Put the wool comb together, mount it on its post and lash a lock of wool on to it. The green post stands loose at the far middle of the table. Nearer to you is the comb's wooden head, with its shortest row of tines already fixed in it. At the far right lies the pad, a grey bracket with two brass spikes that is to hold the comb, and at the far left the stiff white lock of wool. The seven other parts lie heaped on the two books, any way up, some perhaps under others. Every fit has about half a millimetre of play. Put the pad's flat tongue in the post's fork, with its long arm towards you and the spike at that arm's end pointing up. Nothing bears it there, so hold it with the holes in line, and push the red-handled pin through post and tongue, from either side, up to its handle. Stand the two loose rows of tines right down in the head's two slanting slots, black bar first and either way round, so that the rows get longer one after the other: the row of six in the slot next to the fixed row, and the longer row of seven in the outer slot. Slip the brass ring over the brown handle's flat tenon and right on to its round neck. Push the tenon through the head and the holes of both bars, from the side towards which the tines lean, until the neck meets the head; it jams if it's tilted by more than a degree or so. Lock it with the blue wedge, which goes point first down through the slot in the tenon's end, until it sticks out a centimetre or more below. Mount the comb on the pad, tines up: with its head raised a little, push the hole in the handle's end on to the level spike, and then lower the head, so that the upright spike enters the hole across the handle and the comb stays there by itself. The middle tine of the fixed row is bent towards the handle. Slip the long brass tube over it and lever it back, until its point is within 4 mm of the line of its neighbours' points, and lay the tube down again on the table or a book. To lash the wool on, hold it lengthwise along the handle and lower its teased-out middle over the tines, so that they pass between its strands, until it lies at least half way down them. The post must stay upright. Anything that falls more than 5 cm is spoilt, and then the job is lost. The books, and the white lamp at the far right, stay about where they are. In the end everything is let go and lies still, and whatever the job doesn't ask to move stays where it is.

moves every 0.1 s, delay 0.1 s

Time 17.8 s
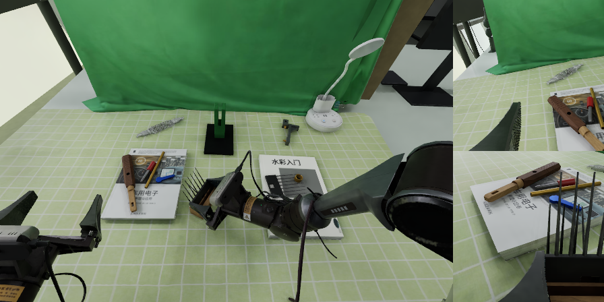C548 R485619317417534544546498589073 L430585293492507599598518506100

hold
R499499500500500500514
R499499500500500500509
R499499500500500501507
hold
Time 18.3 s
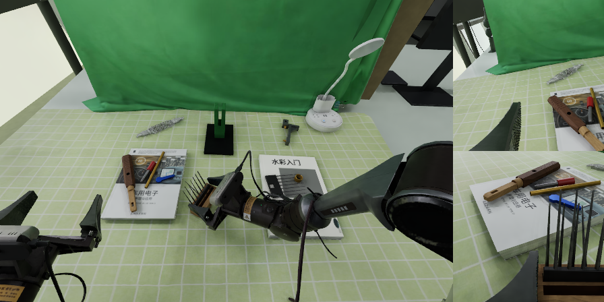C548 R485619317417534544546499589082 L430585293492507599598518506100

hold
hold
hold
hold
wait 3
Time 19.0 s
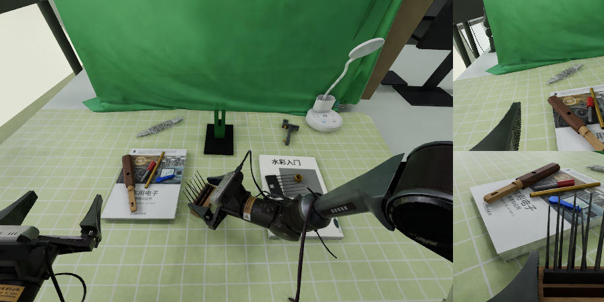C548 R485619317417533544546499589082 L430585293492507599598518506100

hold
hold
R504500498 L500498501497500499468
R508498496 L500497503495500498468
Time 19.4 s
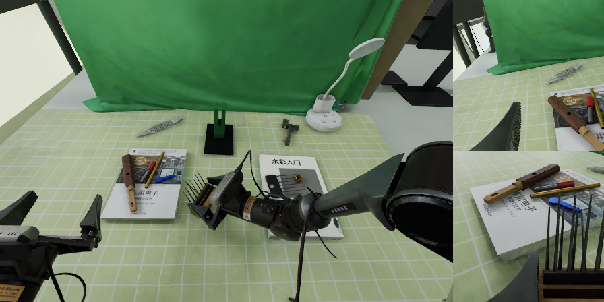C548 R485619317416533544546499589082 L430585293492508599598518506086

R518495494500501499482 L500493507489500495482
R526492492499501498482 L499489511484500492500
R529489505498506495491 L499488516480499490500
R529488518496509494500 L499489519478498489500
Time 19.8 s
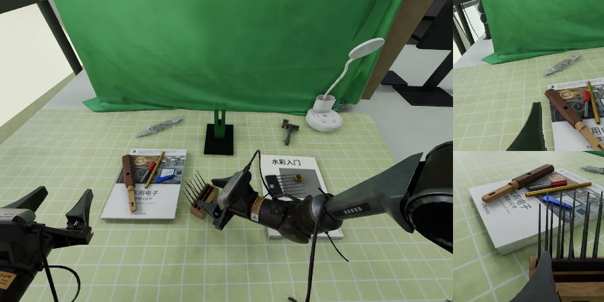C548 R491615317418534546549499587064 L430582296493523597599514503068

R521494516496508494500 L499494514485498491500
R523499520494510493500 L499496515485498491500
R524498525493512491500 L499498518484497491500
R523498525494511492500 L499497517485497492500
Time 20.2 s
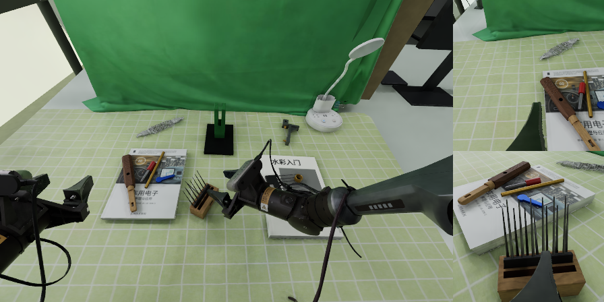C548 R498613324426541553558499582064 L429581301495542591600506503068

R528500526492513492500 L499498520484497492500
R532504525490515491500 L499501524482496493500
R526504518491512493500 L500501520486498494500
R530504517490513493500 L500504522485497494500
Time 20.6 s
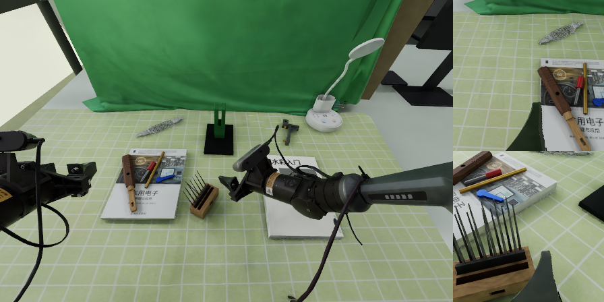C548 R507613332438551559569501572064 L429580308495557582600498508068

R534503517489515492500 L500506526482496494500
R527502513491511493500 L500505521486496494500
R530502512490512494500 L499508523484495495500
R535501511488514493500 L500512526482495494500
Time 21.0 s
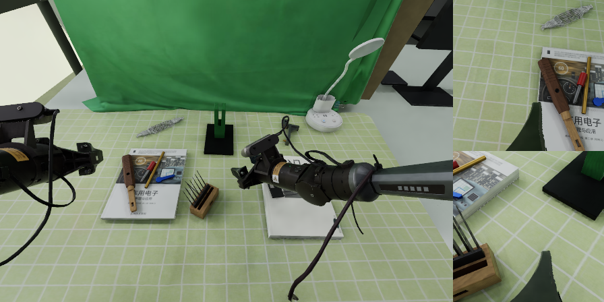C548 R515613337449561561579503562064 L428582315496570571599493512068

R543500510486517492500 L500518532478494494500
R546498508486518492500 L500522534477493494500
R546497504485518492500 L500527533477493494500
R546496500485518493500 L501529532477492495500
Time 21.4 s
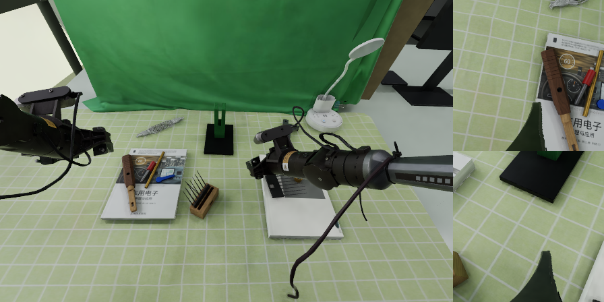C548 R529612341466572560589504545064 L428589326497586550597491522068

R532498498489512495500 L501521521484495497500
R530498494489511496500 L501523518484494497500
R532497492488512496500 L501527520483494498500
R528497492489511496500 L501524517485495498500
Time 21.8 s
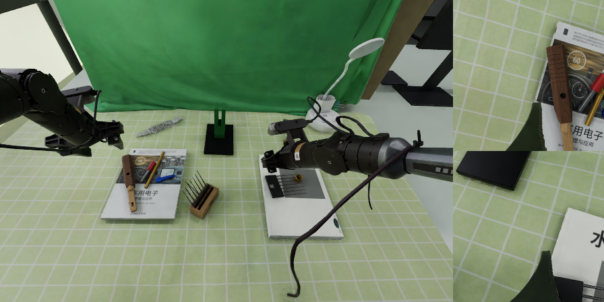C548 R539611341478581555595505530064 L428597334498594533595492530068

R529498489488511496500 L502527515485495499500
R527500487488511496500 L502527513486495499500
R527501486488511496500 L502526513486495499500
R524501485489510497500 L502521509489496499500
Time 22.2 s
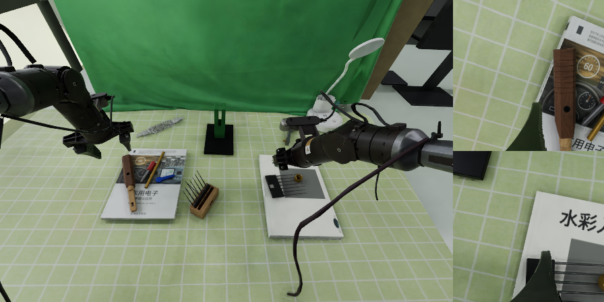C548 R547610338487587547598504518064 L428607339498598518593495537068

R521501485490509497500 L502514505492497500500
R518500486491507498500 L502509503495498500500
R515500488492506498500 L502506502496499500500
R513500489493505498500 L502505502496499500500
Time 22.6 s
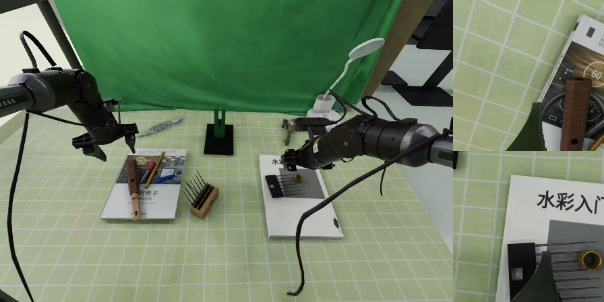C548 R552611335493591540599504509064 L428610341498599512592497540068

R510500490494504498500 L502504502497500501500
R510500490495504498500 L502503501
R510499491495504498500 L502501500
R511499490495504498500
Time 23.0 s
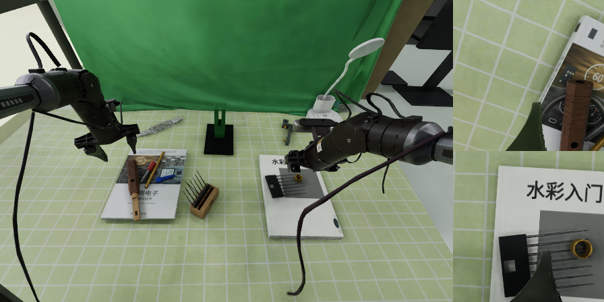C548 R555611333495593537600503505064 L428611341498599510592498540068

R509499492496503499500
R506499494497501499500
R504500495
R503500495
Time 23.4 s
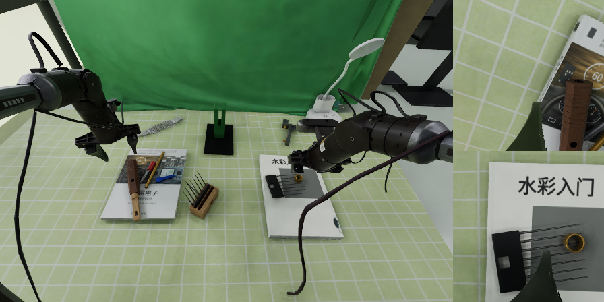C548 R556611332496594535600503503064 L428611341497600509592499540068

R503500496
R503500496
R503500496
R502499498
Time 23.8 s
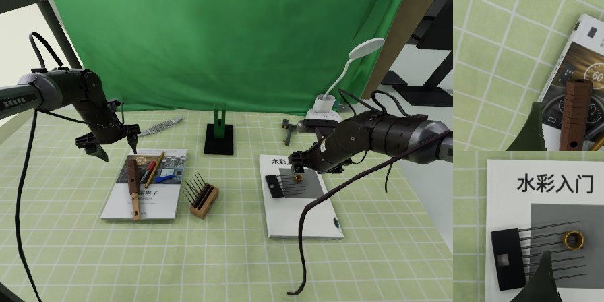C548 R557611331497594534600503503064 L428611341497600509592499540068

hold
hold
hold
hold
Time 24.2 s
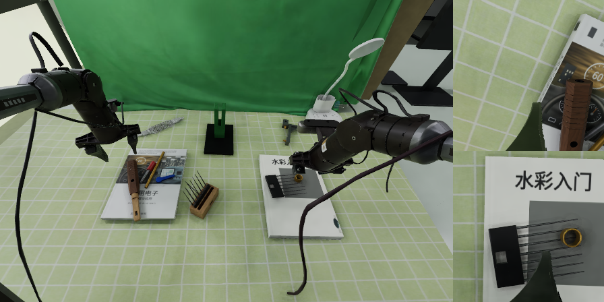C548 R557610331497594533600502503064 L428611341497600509592499540068

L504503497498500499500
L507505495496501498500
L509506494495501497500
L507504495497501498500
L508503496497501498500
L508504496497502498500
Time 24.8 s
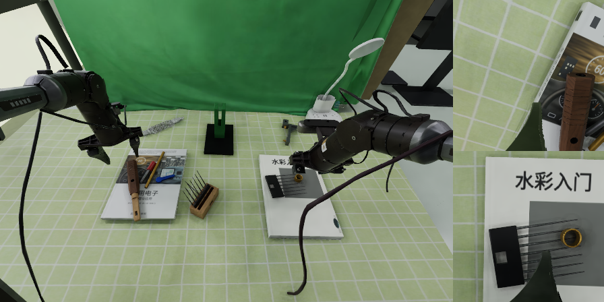C548 R557610331497594533600502503064 L430613340498600505592500539068

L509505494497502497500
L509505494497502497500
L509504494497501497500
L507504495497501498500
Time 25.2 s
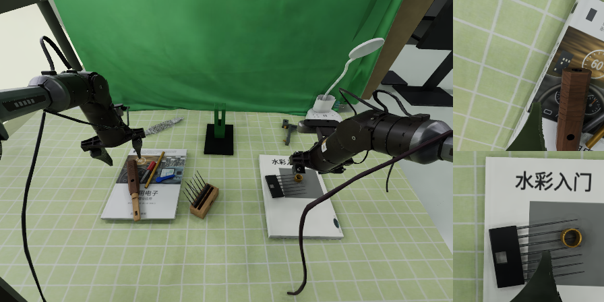C548 R557610331497594533600502503064 L432614339500600503593499538068

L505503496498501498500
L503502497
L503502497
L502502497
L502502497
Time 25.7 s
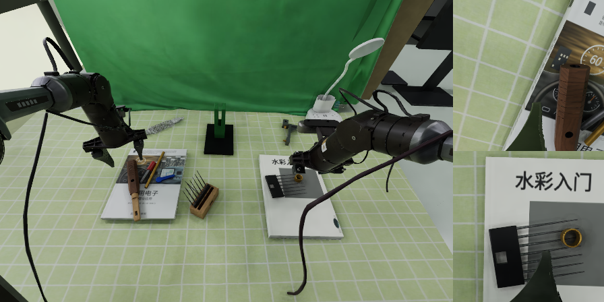C548 R557610331497594533600502503064 L432614338500600501593499537068

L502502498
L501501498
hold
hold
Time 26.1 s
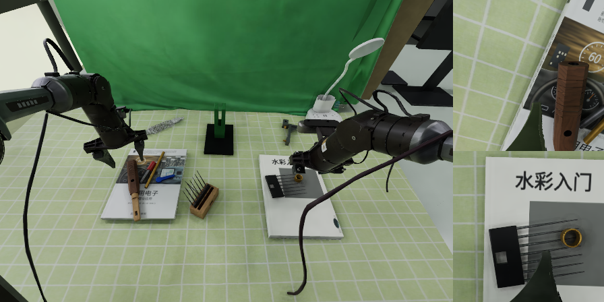C548 R557610331497594533600502503064 L433615338501600500593498537068

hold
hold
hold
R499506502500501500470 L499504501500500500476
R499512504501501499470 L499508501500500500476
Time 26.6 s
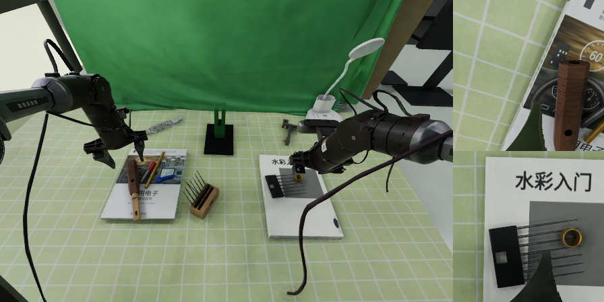C548 R557610331497594533600502503051 L433615338502600500593499537057

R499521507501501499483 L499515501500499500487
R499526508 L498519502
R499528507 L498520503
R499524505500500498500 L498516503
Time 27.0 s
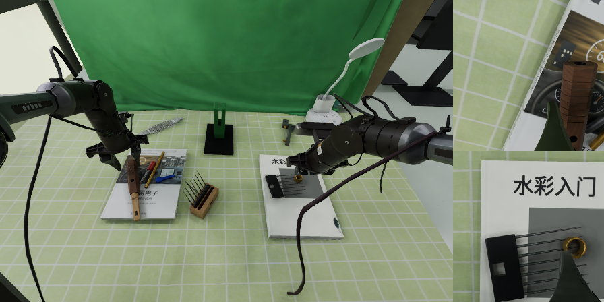C548 R557616334498594534600502502034 L433619337502600499593499537044

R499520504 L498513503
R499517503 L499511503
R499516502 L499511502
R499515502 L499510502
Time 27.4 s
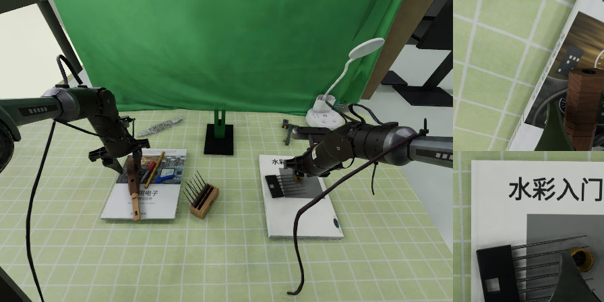C548 R557620335499594535600501501034 L433623337502600499593499537044

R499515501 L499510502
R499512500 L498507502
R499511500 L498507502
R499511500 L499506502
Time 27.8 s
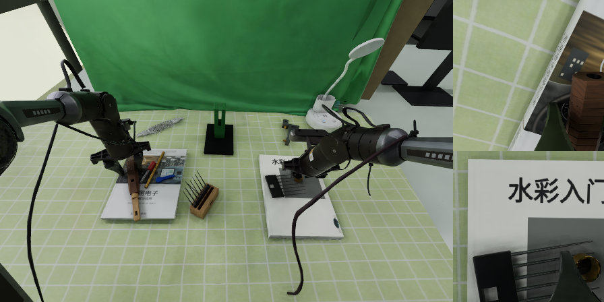C548 R557622336499594535600501501034 L433624337502600499593499537044

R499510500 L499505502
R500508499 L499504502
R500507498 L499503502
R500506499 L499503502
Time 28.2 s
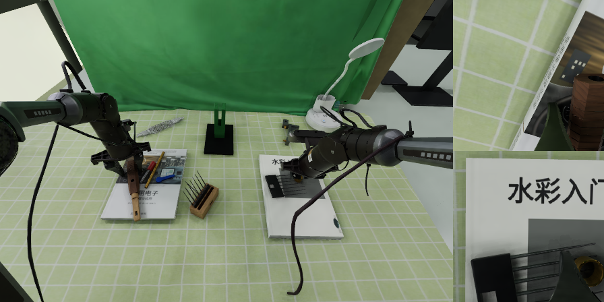C548 R556623336499594535600501501034 L433625337502600500593499537044

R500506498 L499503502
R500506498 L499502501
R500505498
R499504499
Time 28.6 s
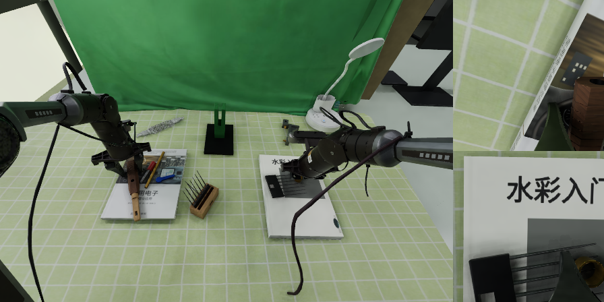C548 R557624336499594535600500501034 L433626337502600500593499537044

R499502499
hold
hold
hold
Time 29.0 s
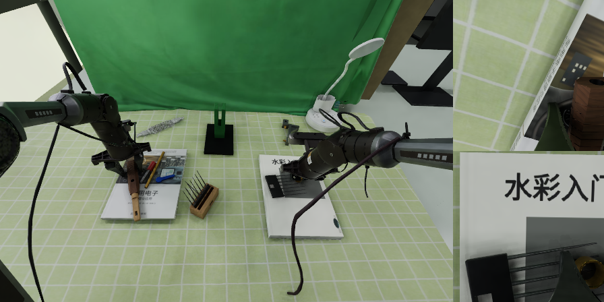C548 R557625336499594534600500501034 L433626338502600500593499537044

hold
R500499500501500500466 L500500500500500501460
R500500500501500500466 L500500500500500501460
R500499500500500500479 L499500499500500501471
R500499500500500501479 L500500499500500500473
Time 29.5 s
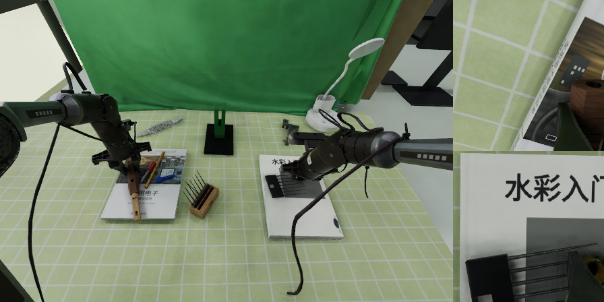C548 R557625336499594535600500501021 L433626338502600501593498537028

R500500500500500500479 L500500499500500500473
L500500499500500500473
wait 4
R500496500 L500496499
R500492500 L500492499
R499482500499501501490 L502482497
R498473501499502502490 L504473495499499499490
R492472503498505505490 L513465489500494497490
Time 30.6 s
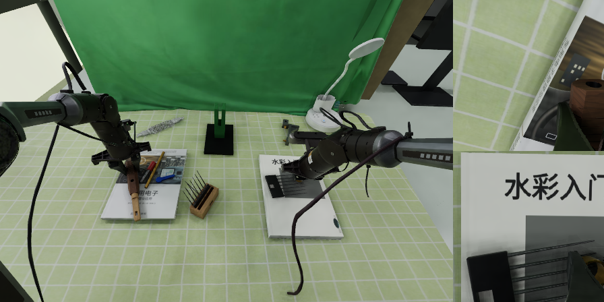C548 R557622336499594534600501500021 L433624337502600500592499538028

R488475504496508508490 L522462484501490495490
R489483503496508507490 L522468487501490495490
R487485503495509509490 L526471483500488493490
R485487503494511510490 L529473479499486491490
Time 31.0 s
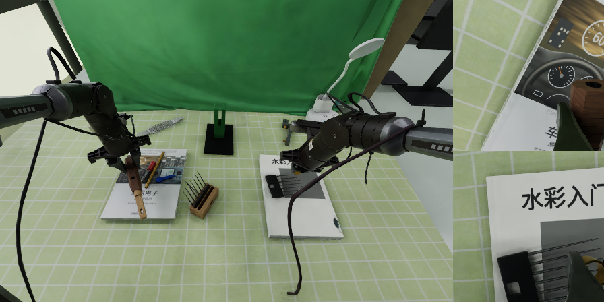C548 R553616337494595531599508492021 L438616333505600501588495548028

R486489504494511510490 L528475480499487492490
R484490504492513512490 L531473480499485491490
R482489504491515513490 L533472480500483490490
R488491503493512510490 L525477485500487492490
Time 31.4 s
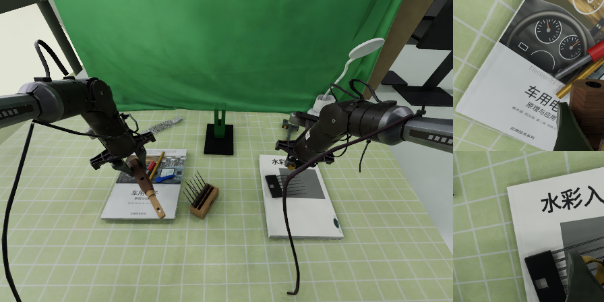C548 R547612338486596525596519479021 L447609326513599501577489562028

R486490503492513511490 L526479489500486491490
R484489504491514512490 L528479491499484491490
R481486506490516514490 L530480495499480489490
R478485505490517515490 L531481500500479488490
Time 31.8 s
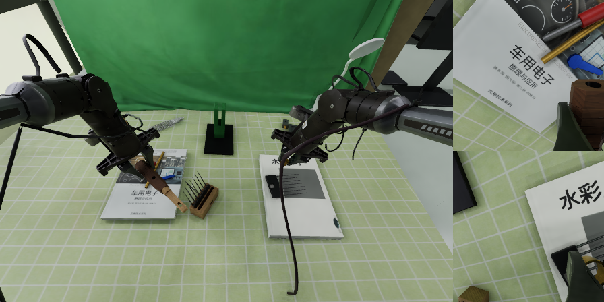C548 R541609339477595520588529463021 L454605323521598503563484576028

R478485505490518516490 L528486509500479488490
R478485505489518516490 L527489516501479488490
R478485506489518516490 L523493526501478488490
R478484506489517516490 L522497534501478488490
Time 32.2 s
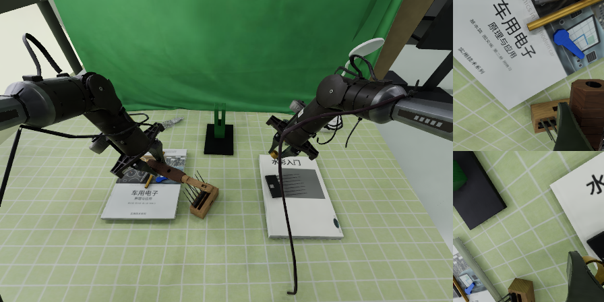C548 R534604341465592516573537443021 L461604326530595508541480589028

R479484506489517516490 L519501542501479488490
R479484505490517515490 L517502546502479488490
R485489504492512511490 L512499536502485491490
R485489504493512511490 L510500537502485491490
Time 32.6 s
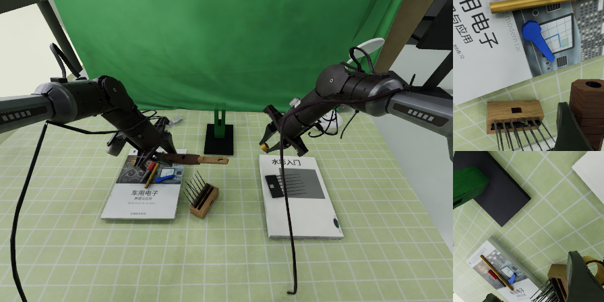C548 R527600343454587514555541427021 L466608337537592514519478596028

R484488504492512512490 L509501540502485491490
R487489504493510510490 L508499536502487493490
R484487505492512511490 L506497530503490494490
R482486506492513513490 L505495525503492495490
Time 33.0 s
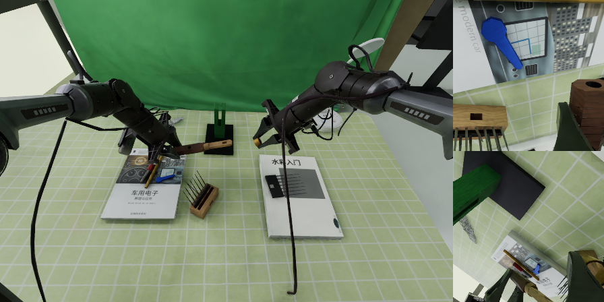C548 R522597344446583515542541419021 L468611346540590519504478598028

R486489504494511510490 L504493519503495496490
R486489503494510510490 L503492514503497497490
R486489505495510510490 L503490510503498497490
R485488506495510510490 L502489508503499498490
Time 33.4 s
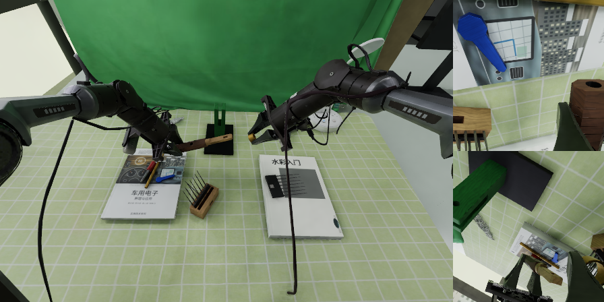C548 R518594345440578515527538412021 L468612348541589520499478598028

R489491505496507508490 L502490508503499498490
R490492505497506506490 L502490507502499498490
R491492505498506506490 L502491506
R490492505497507506490 L502494503
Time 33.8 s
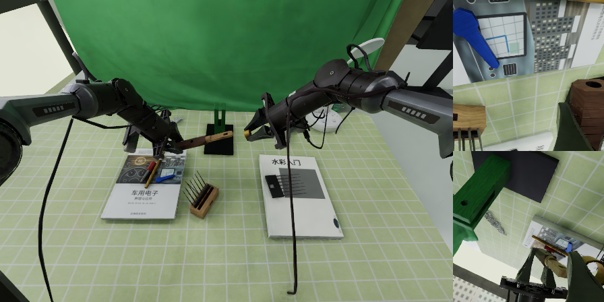C548 R516593346436575516519536408021 L468610350542588522498476597028

R490491505497507507490 L501498500
R491493504498505506490
R492493504498504505490
R493494503498504505490
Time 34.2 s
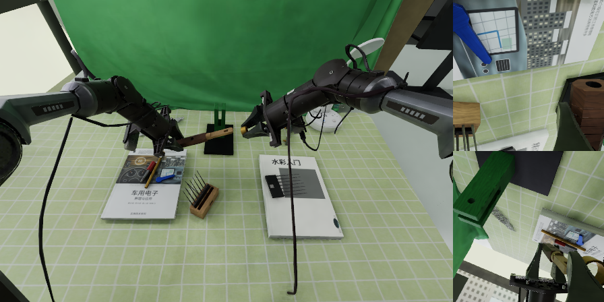C548 R513591347433572519510534406021 L468609351542588523498475597028

R494495503498503503490
R496496503499502502490
R497497502
R498497502
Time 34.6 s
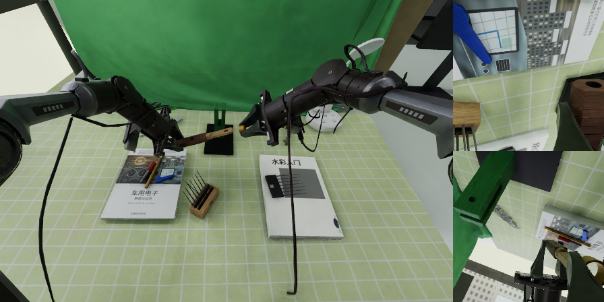C548 R512590347432571519507532405021 L468609351542588523498475597028

R498497502
R498497502
R499498502
hold
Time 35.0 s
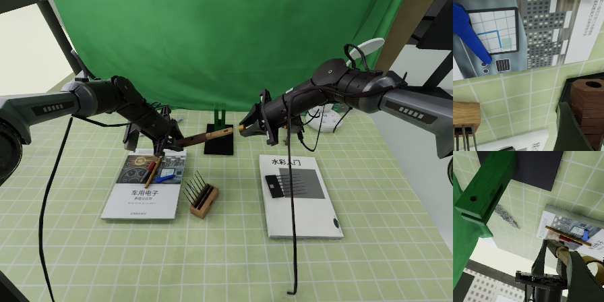C548 R512590347432571519507532406021 L468609351542588523498475597028

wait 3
R498500500
R496500500
R494500500
R493501500501500501490
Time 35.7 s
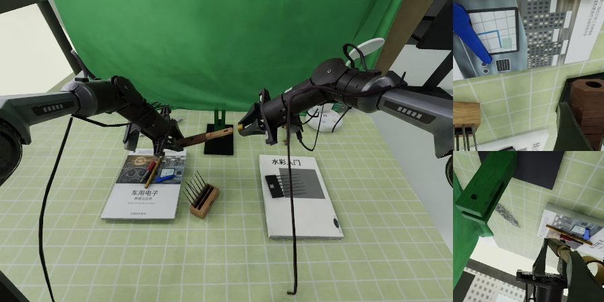C548 R511590347432570519507532406021 L468609351542588523498475597028

R494502501
R496502501
R498503500
R499502500
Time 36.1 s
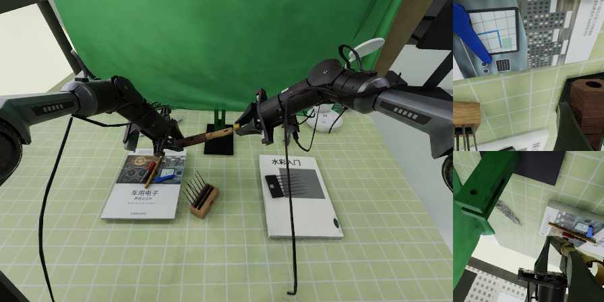C548 R509590348431570520506533406021 L468609351542588523498475597028

hold
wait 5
R500501499
R499501500
R499502499
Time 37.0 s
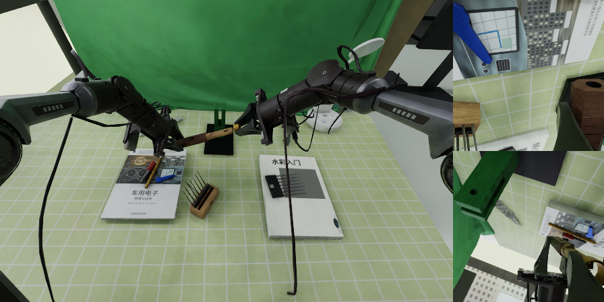C548 R509590348431570520506533406021 L468609351542588523498475597028

hold
R499501500
hold
R499502500
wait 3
R499500500
R498501500
R497501500
R497501501
